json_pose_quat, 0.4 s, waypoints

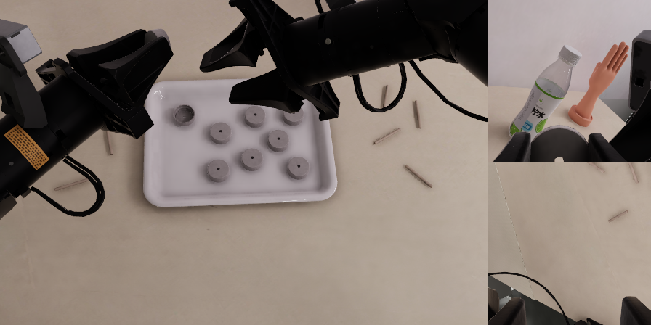R 311 14 241, 7 80 -60, -20 -58 -79, 43. L 315 91 272, 76 -64 -3, -57 -69 45, 29. Camera 6 -1 696, 42 -1 -91, 4 -100 3
{"right": {"position": [0.311, 0.014, 0.241], "rotation": [0.449, -0.887, 0.103, 0.014], "gripper": 0.043}, "left": {"position": [0.315, 0.091, 0.272], "rotation": [0.385, 0.712, -0.083, 0.581], "gripper": 0.029}}

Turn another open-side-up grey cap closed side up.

{"right": {"position": [0.318, -0.034, 0.168], "rotation": [0.291, -0.951, -0.027, -0.101], "gripper": 0.044}, "left": {"position": [0.361, 0.076, 0.190], "rotation": [0.230, 0.846, -0.133, 0.463], "gripper": 0.018}}
